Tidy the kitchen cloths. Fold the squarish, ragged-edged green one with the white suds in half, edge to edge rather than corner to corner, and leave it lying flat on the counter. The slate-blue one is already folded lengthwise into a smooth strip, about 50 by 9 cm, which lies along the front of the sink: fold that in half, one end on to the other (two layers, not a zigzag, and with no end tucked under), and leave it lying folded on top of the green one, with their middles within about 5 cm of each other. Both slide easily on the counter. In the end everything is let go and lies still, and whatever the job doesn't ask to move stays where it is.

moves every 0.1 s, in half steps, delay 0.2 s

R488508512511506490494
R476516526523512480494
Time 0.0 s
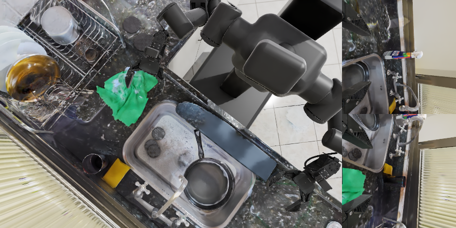C582 R465746298464528411407498537108e545764398 L594746196423525441440500580108e677761301

R464500530526514484489
R460492529524514486491e346452514
R453498534526516484489
R456514543530518475492e385348616
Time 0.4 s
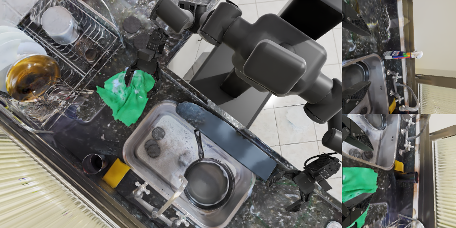C582 R463751302464547419410505543100e527764394 L594746196423525441440500580108e677761301

R456520554538522470489e390314623
R455528558543524465492e398306597
R456536554543522465489e410324555
R461536545538516472492
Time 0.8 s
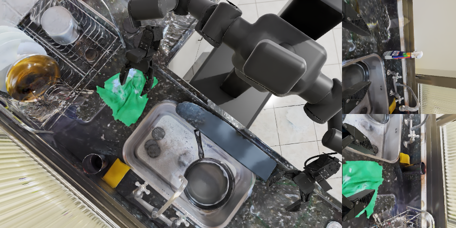C582 R456751307463562431415508553088e510745407 L594746196423525441440500580108e677761301

R470530539533514477489
R469522535529514479493
R469522533529514477490
R469522533529516477492
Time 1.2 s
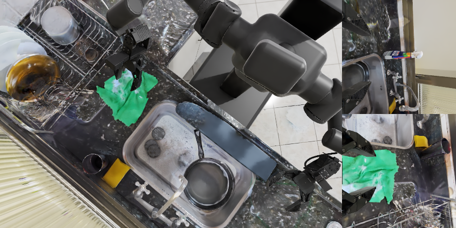C582 R450756315470582451424510564078e496719412 L594746196423525441440500580108e677761301

R469520531529516477489
R469520531527514477492
R470520529525512480489
R476518526521512482492
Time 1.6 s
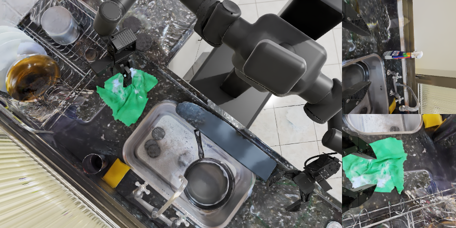C582 R443761322482595474434508575065e485706404 L594746196423525441440500580108e677761301

R483514521518508487495
R490510514511504492500
R491508509509504492493
R492508511509504492494
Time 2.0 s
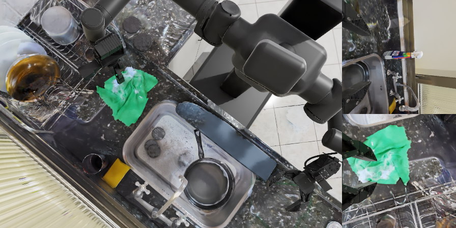C582 R439763327491599488440504580056e479701397 L594746196423525441440500580108e677761301

R491508509509504492495
R494508511509504492500
R491508509509504494500
R491508509509504494500
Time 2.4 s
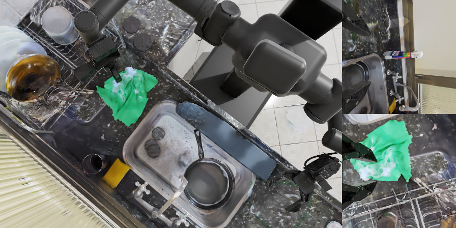C582 R437764329496600494443503582050e477699393 L594746196423525441440500580108e677761301

R495506509507502495500
R497504505
hold
hold
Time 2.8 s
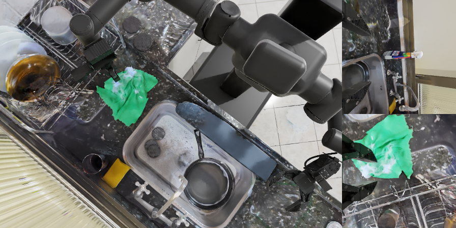C582 R436765330500600499445500583050e475698389 L594746196423525441440500580108e677761301

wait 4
R491520506
R482542513
R480550515502502500500
R484546513
